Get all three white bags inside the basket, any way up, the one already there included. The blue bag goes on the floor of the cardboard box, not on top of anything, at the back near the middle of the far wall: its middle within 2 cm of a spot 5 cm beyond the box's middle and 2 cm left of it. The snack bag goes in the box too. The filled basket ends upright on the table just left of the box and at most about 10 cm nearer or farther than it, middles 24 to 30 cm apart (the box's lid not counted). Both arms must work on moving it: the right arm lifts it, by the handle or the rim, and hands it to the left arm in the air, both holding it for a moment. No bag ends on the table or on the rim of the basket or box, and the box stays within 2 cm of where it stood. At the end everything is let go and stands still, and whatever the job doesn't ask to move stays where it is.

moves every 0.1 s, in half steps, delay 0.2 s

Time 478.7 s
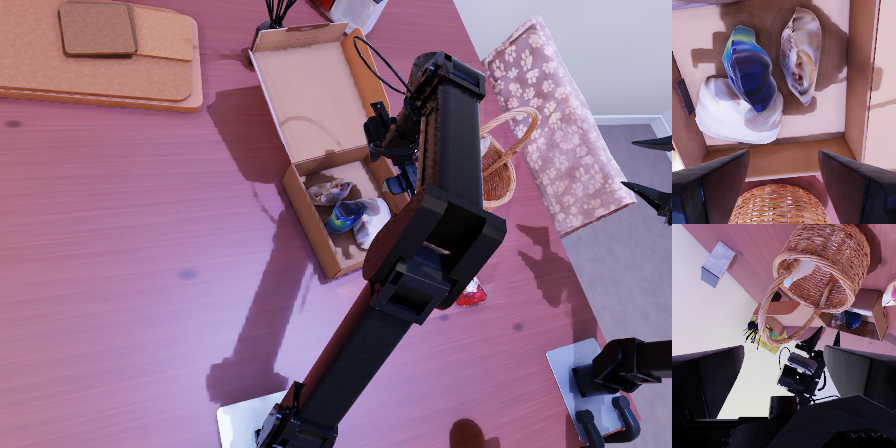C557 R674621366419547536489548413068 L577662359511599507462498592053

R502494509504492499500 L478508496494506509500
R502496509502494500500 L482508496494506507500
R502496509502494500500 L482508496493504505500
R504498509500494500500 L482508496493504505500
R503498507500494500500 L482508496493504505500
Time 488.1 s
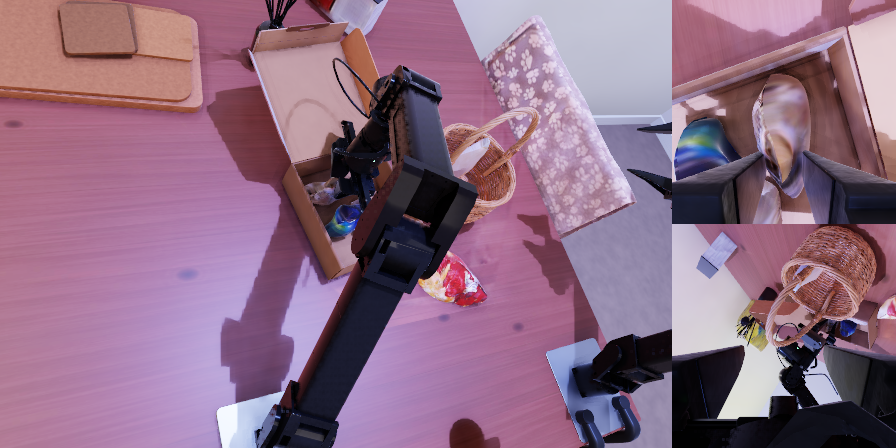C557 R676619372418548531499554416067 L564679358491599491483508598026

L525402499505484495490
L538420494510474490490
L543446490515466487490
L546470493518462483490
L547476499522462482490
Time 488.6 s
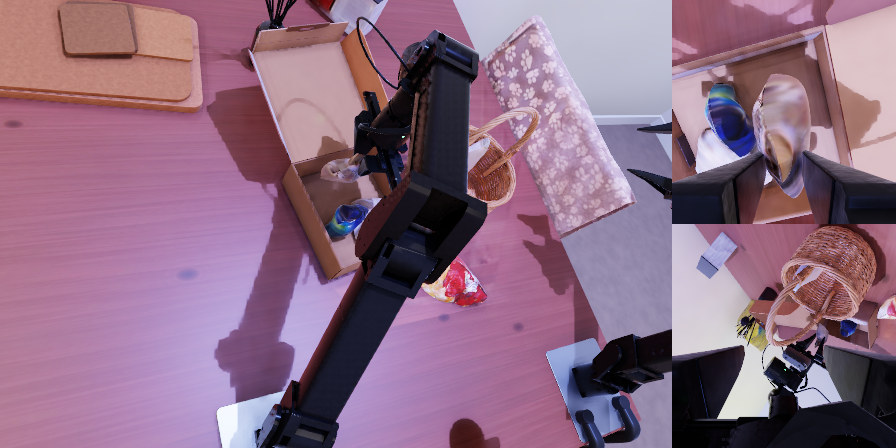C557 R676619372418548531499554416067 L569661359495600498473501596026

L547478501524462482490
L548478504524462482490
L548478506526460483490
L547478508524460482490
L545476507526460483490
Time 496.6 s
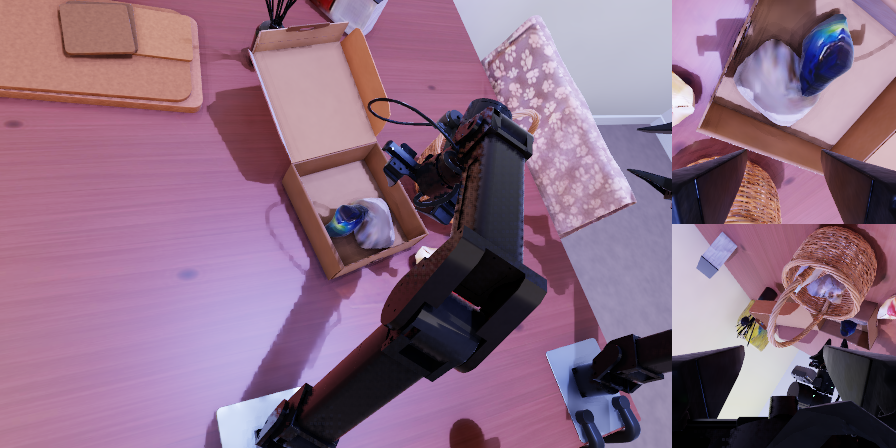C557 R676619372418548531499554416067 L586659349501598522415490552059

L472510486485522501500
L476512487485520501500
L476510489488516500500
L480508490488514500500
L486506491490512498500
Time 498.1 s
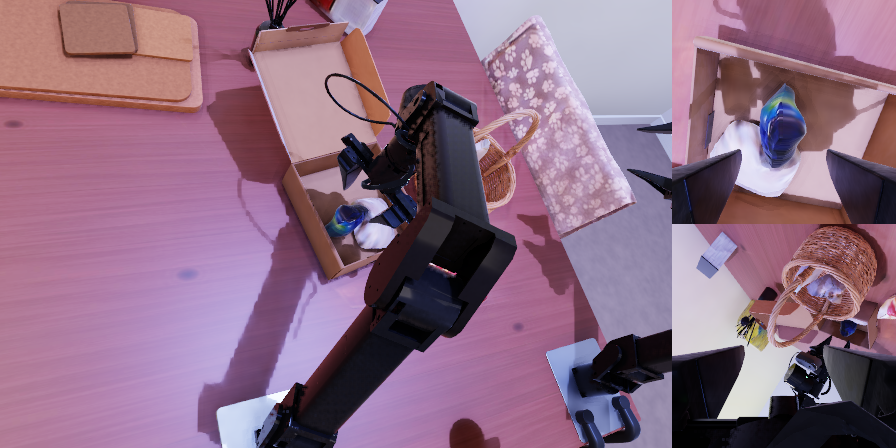C557 R676619372418548531499554416067 L570666345498600500432498574065

L503498496
L503498496
hold
hold
hold
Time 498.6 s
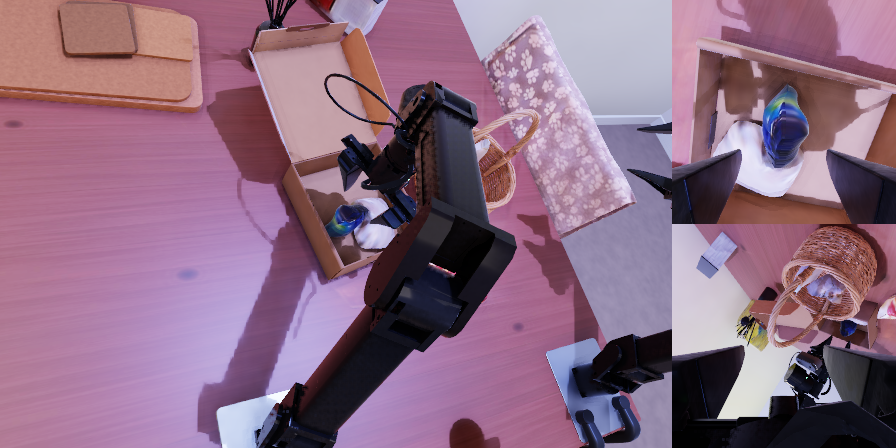C557 R676619372418548531499554416067 L571666345499600500433500574065

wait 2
L500518500
L498538502
L497546505
L498546510
L500542508
L501538506
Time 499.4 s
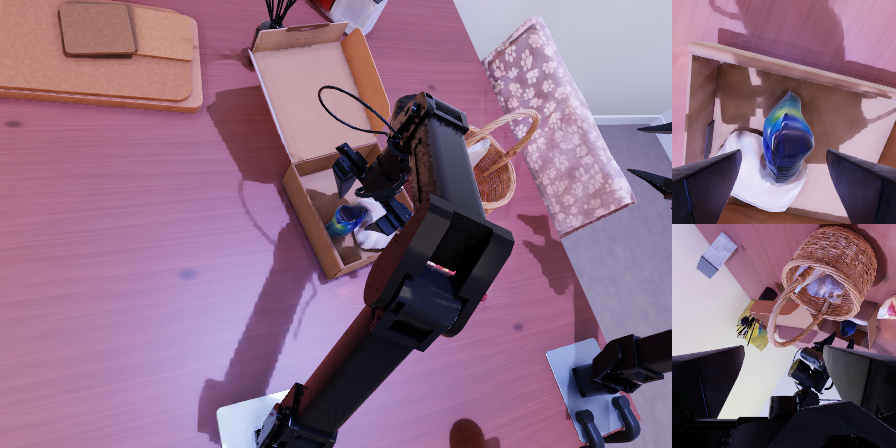C557 R676619372418548531499554416067 L570672344499600499433500574065

L501534504
L501534504
L501522504
L501512504
L501504504500500500460
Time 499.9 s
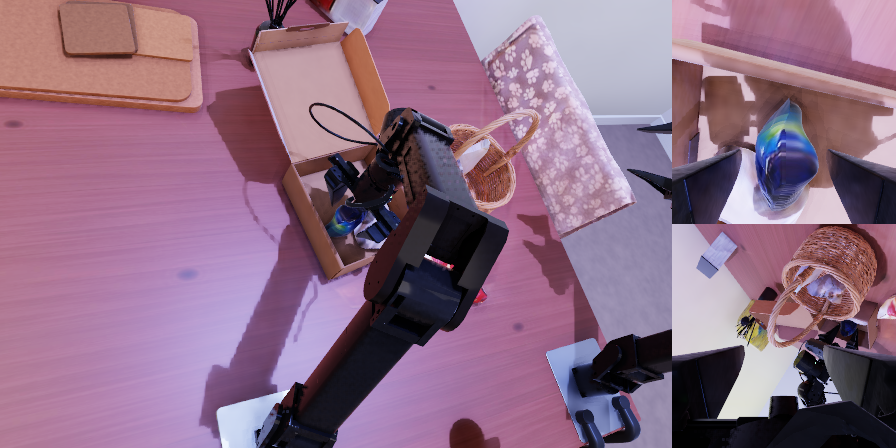C557 R676619372418548531499554416067 L570679344499600499433500574065

L502504502500500500460
L502504502500500500460
L502504502500500500463
L502504502500500500465
L500504502500500500466
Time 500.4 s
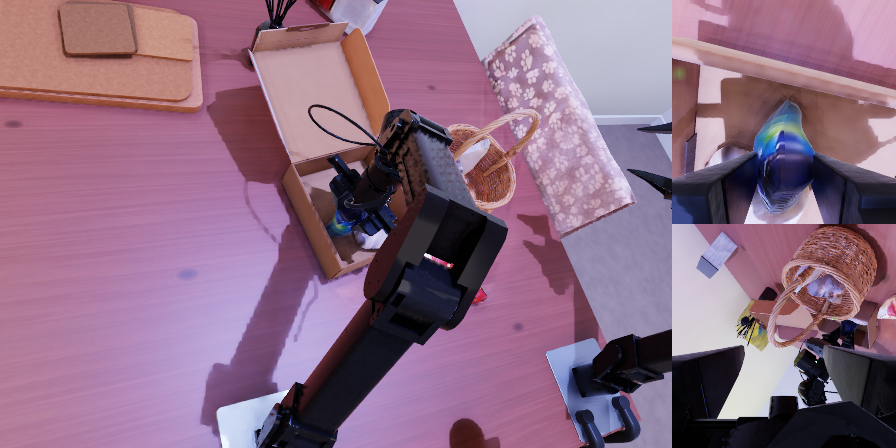C557 R676619372418548531499554416067 L570680345500600499433500574035

L500502502500500500466
L499482506
L498464510500502500490
L488462536500512500490
L479472553500520500490
L477486550498522502490
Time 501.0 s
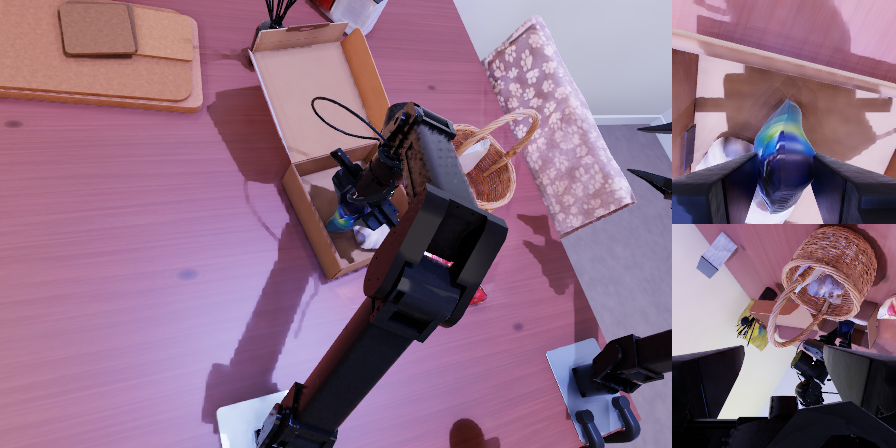C557 R676619372418548531499554416067 L570677347500600500434500575035

L482496539498520502490
L485502532498518502490
L486506528498514502490
L487504522500510500490
L490502516500508500490
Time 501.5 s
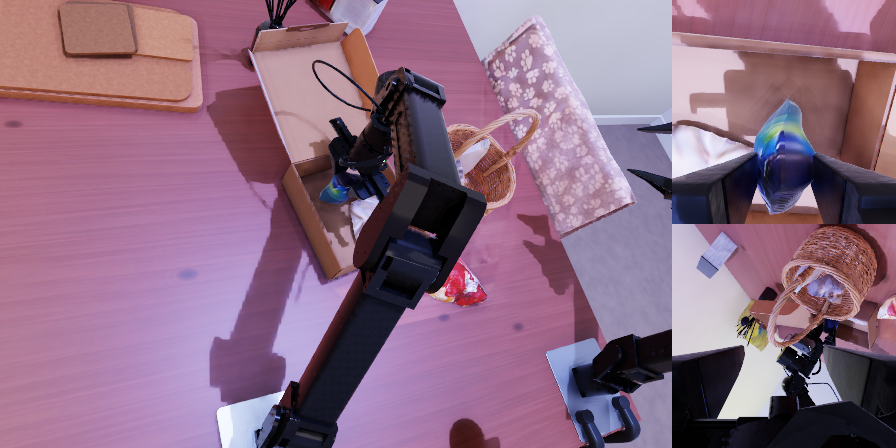C557 R676619372418548531499554416067 L567676359500600500446500584035

L492502511
L495506503
L498510502
L498512502
L498514500
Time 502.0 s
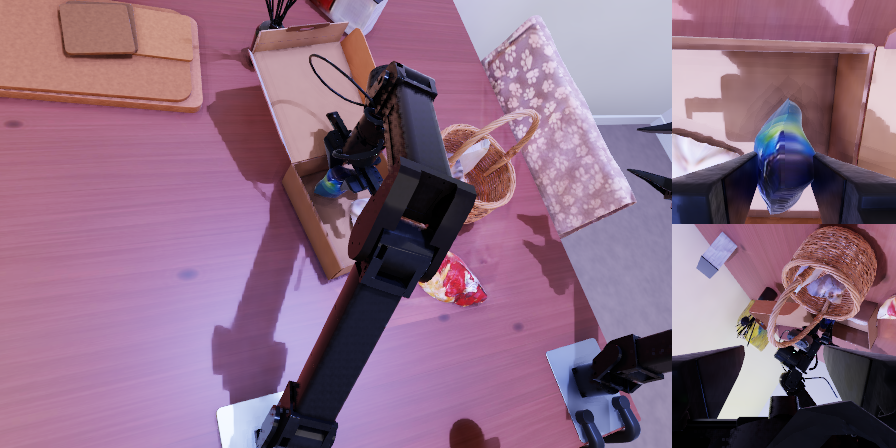C557 R676619372418548531499554416067 L565678362500600500449500586035

L498508500
hold
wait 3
L498500500500502500520
L498500500500502500520
L498500500500500500517
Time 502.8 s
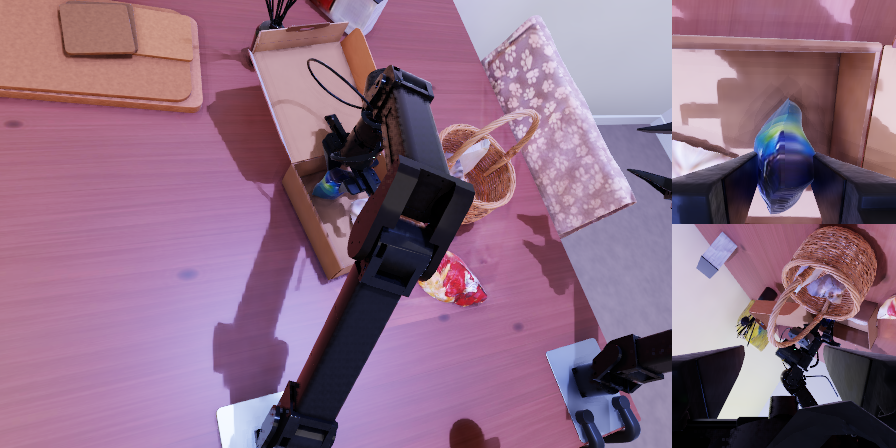C557 R676619372418548531499554416067 L565680362500600500449500586036

hold
hold
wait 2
L498472500500500502506
L498446500500500502506
L501414496498496500512
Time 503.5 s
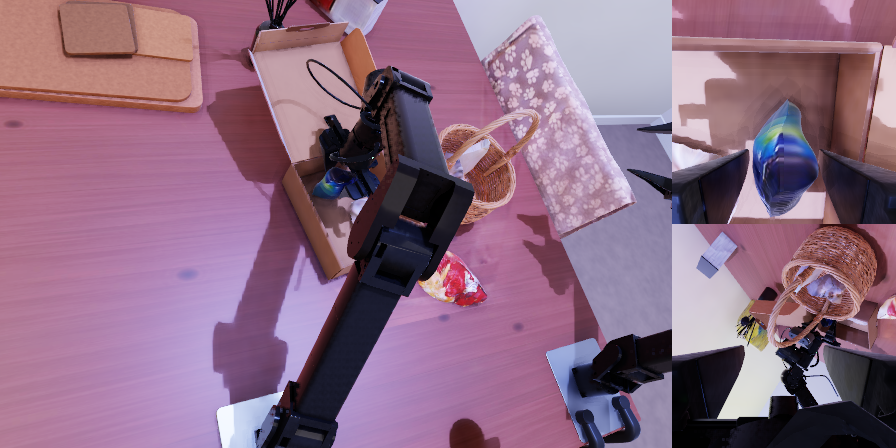C557 R676619372418548531499554416067 L565680362500600500450500587055

L504394493498492500510
L511422484496478497510
L517464477493466496505
L523494476491458494505
L526500483493456493500
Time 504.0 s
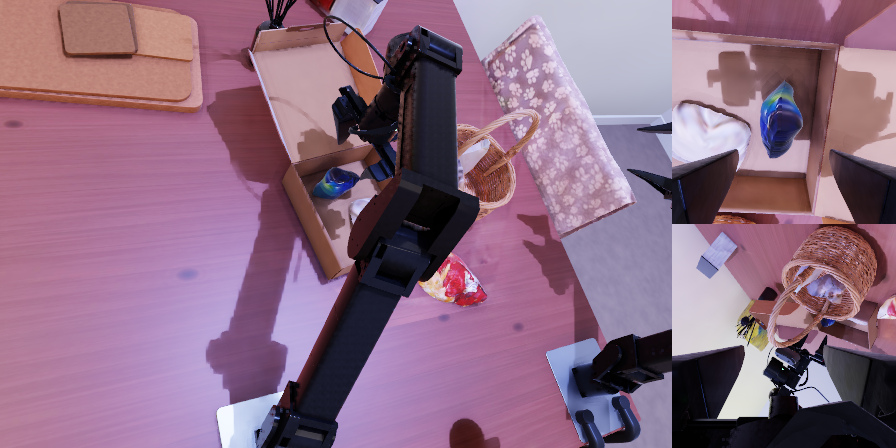C557 R676619372418548531499554416067 L566662363500600501443500582071

L526504485495454493500
L526504485497454495500
L527504487499454496500
L527506489499456494500
L525506489499456494505
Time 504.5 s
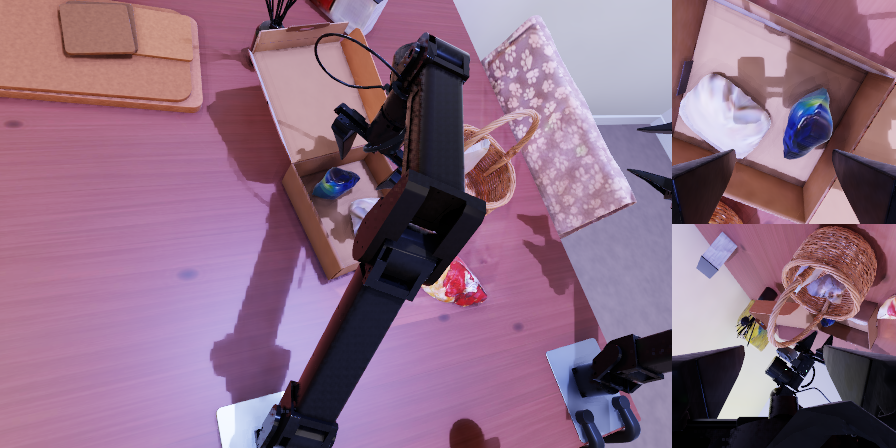C557 R676619372418548531499554416067 L571663359503600496419505558075

L524504491499454494505
L524504491499454494500
L527506489499454494500
L524506491499456496508
L524504493499460496508
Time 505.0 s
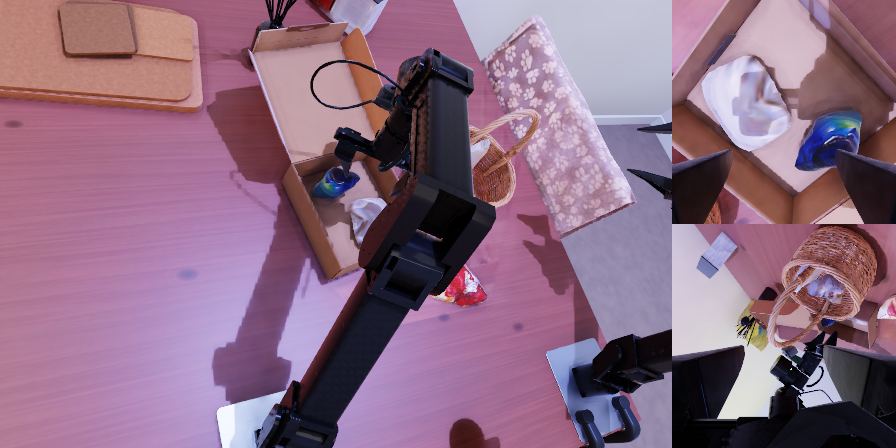C557 R676619372418548531499554416067 L576665355508600495404509527079

L517500495499470496505
L513500497501476496500
L513500495500476498500
L515502495500474498500
L513500497500480498500
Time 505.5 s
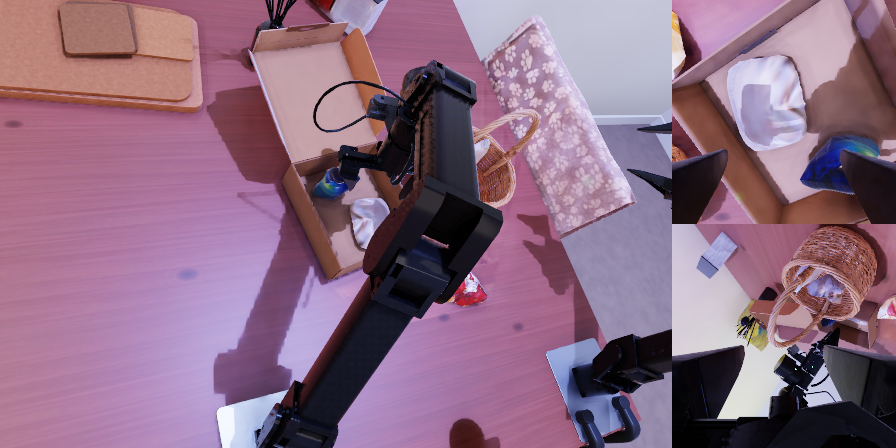C557 R676619372418548531499554416067 L579667353511599495401511501087

L511500498500482498500
L511498498500482498500
L509498498502488498500
L504496501502494498500
L502496502
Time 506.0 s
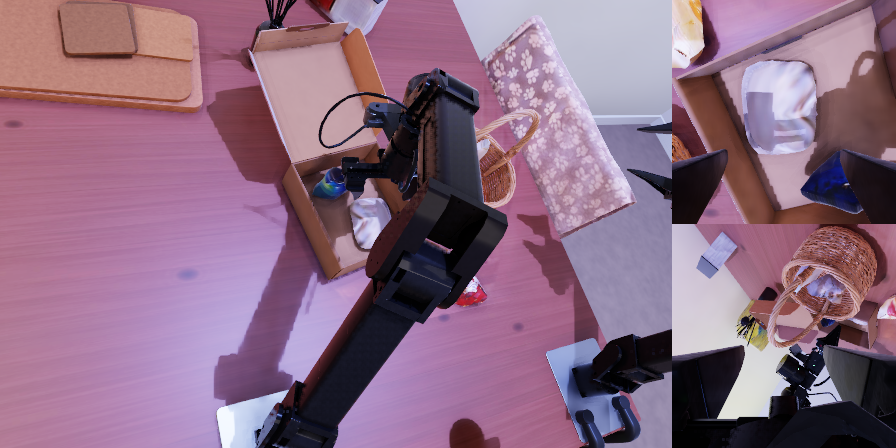C557 R676619372418548531499554416067 L582668352513599496402512486087

L502496502
L502496502
L500496502
hold
hold
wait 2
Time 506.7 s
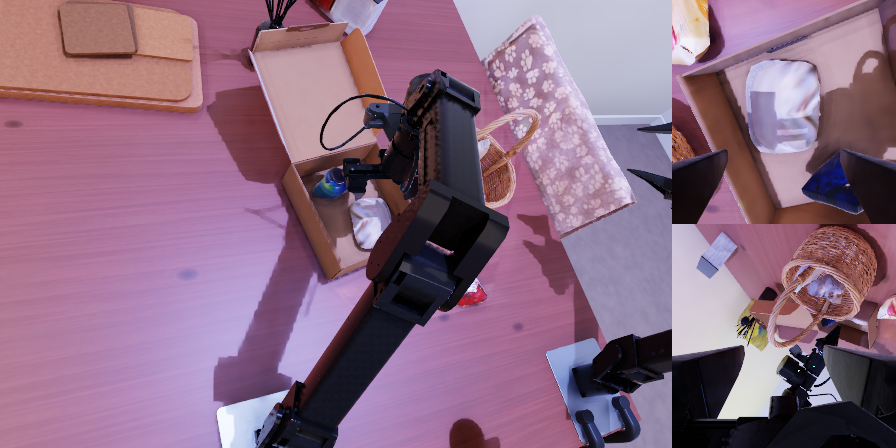C557 R676619372418548531499554416067 L582668352514599497402513484087

L504518501494498501500
L506536501487496501500
L506552499484496501500
L507554495484496501500
L507544497490496500500
L509538498
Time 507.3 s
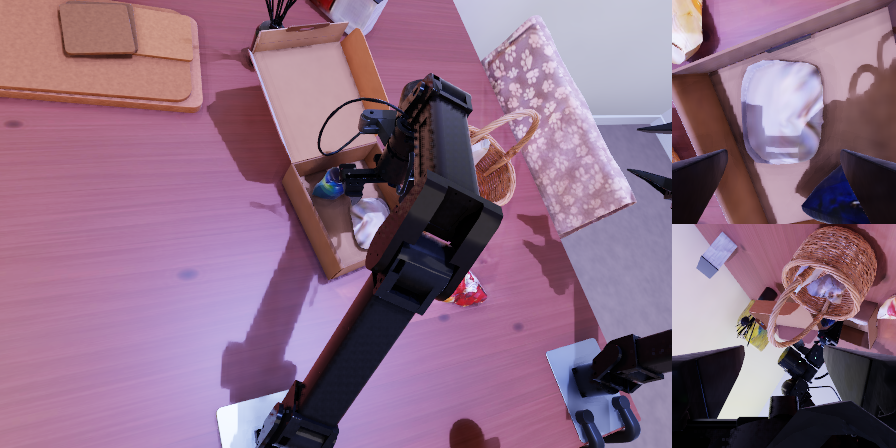C557 R676619372418548531499554416067 L583674353513599491402511481087

L509536498
L507538495
L505536495
L505534497
L504524499
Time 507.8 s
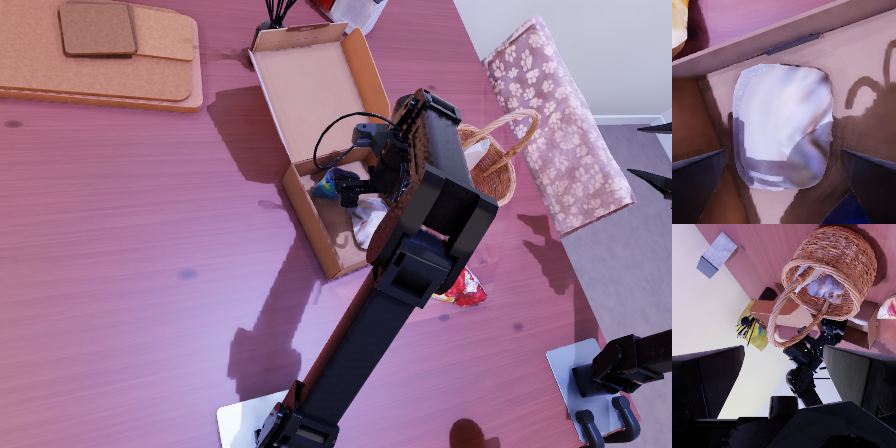C557 R676619372418548531499554416067 L584682352513598489403511479087

L504514499
L504510501498500500460
L504510501498502500460
L504510499498502500460
L506510499498502498460
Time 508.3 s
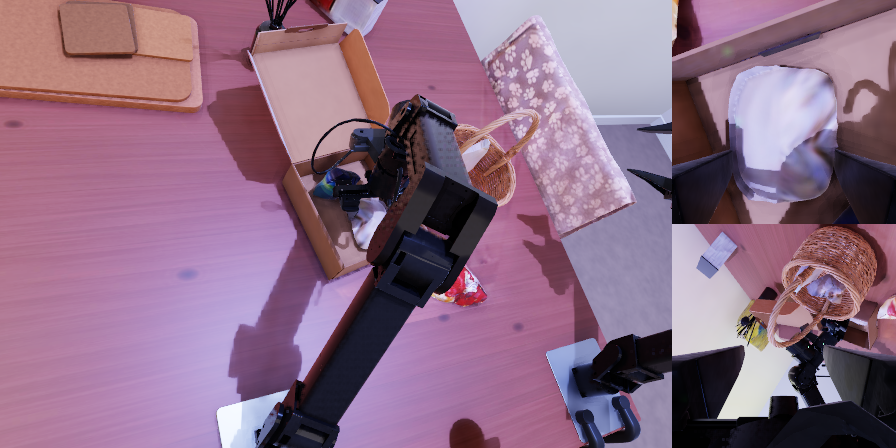C557 R676619372418548531499554416067 L584684352513598488403510479074

L504508499498502498460
L504508499498502498460
L502482502
L499458506
L490418508
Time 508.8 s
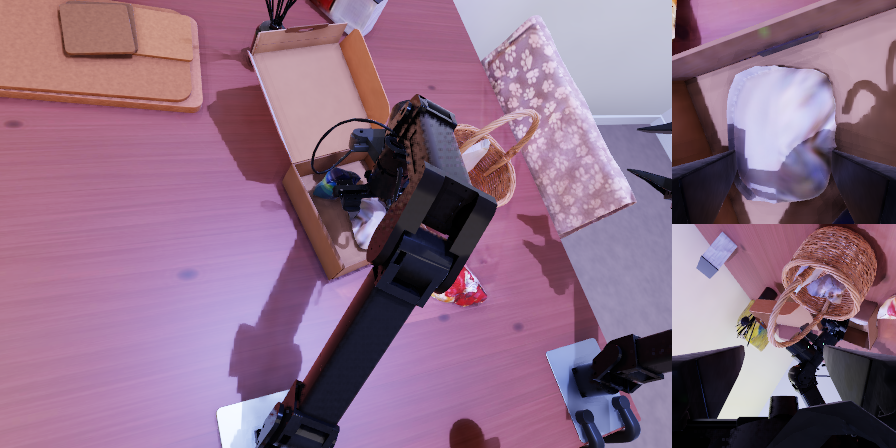C557 R676619372418548531499554416067 L584684352513598488403510479069

L482390507500500500490
L496392501514502503490
L515406497528504504490
L531430500538504504490
L538450506542502503490
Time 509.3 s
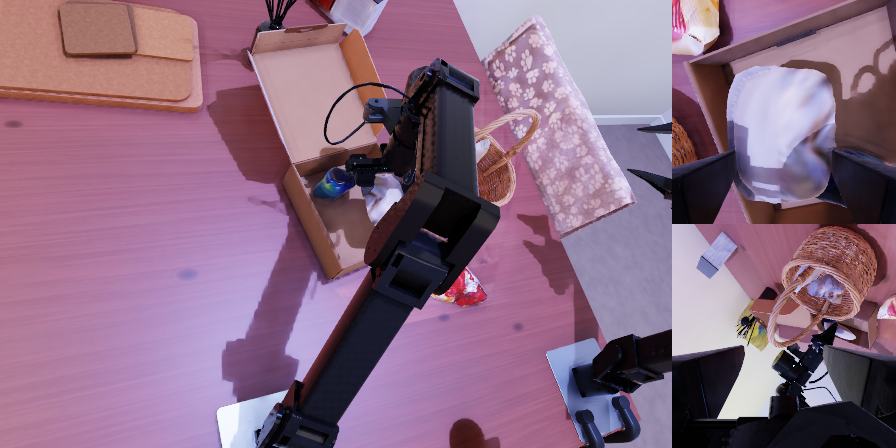C557 R676619372418548531499554416067 L584666355514599494403513481069

L535462509542502503490
L534462511544502503490
L536462514546502503490
L538460514546500503490
L538458516547500501490
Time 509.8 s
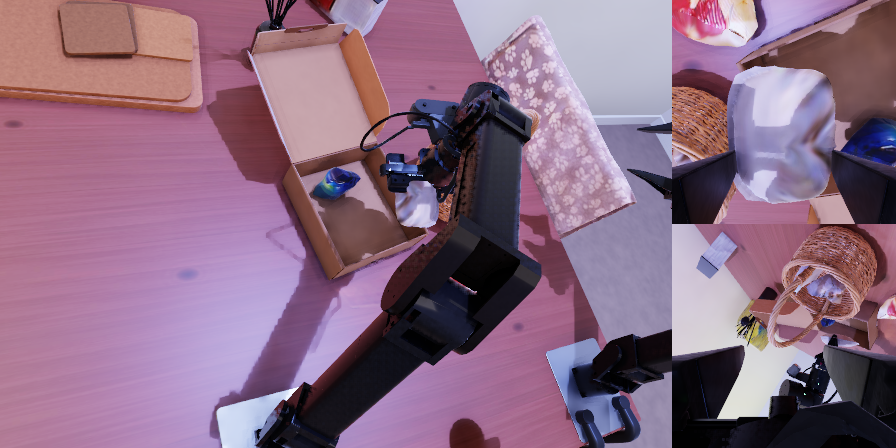C557 R676619372418548531499554416067 L594656354513596523402515490069

L538456516549500502490
L539456518549500502490
L543454519549500502490
L548452524549500500490
L555450530549500500490
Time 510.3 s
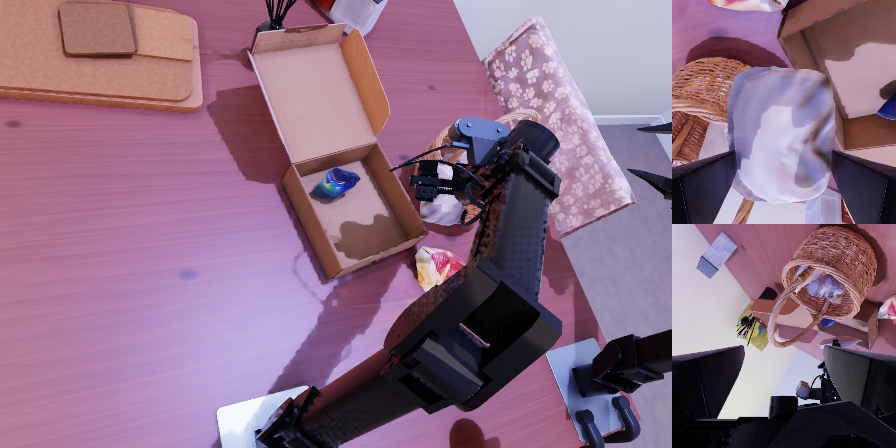C557 R676619372418548531499554416067 L604650355512584553401515499069

L559456539541500500490
L562462547535500501490
L558472547528498502490
L557476551520498500490
L556480554513498499490
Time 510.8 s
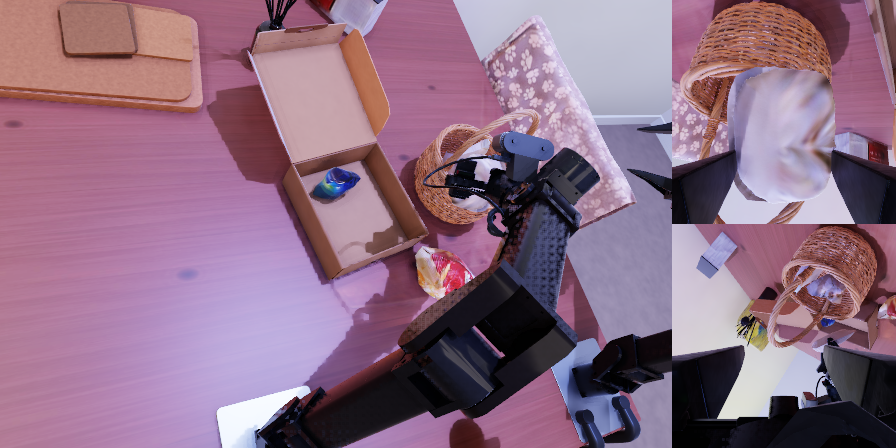C557 R676619372418548531499554416067 L619645361513566574401513506069

L554486556506498499490
L532490535
L519510535
L519526545
L518526542
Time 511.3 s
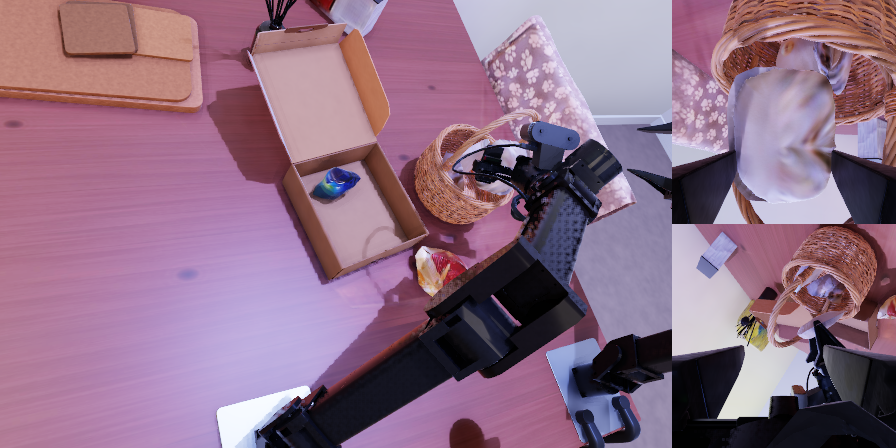C557 R676619372418548531499554416067 L631645371515562577401513508069

L510526533
L505520527506498499490
L503522525506498499490
L499522522
L499510516
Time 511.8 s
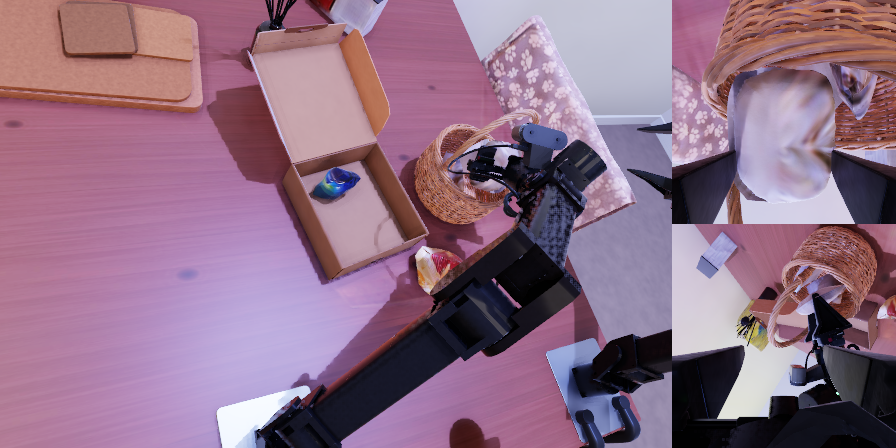C557 R676619372418548531499554416067 L635654377513562577401513507069

L500506512
L500504512
L500508510
L498508510
L498508510
